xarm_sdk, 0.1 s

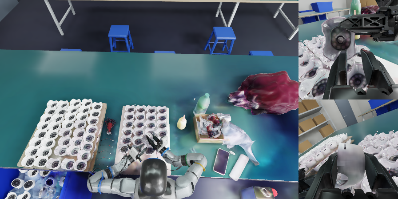R 303 34 154, 71 70 5, 64 -61 -47, 38. L 249 70 131, 71 -70 -5, -71 -71 -6, 21. Camera -121 16 1184, 57 3 -82, 4 -100 -1
right.set_servo_cartesian([302.6, 33.9, 153.8, -84.4, -62.1, -50.3])
right.set_gripper_position(393)
left.set_servo_cartesian([248.8, 70.5, 130.9, -131.6, -85.7, -93.4])
left.set_gripper_position(217)

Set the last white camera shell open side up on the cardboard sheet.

right.set_servo_cartesian([302.3, 33.7, 154.4, -84.5, -62.0, -50.2])
right.set_gripper_position(259)
left.set_servo_cartesian([251.8, 65.3, 130.5, -138.4, -84.9, -86.5])
left.set_gripper_position(228)
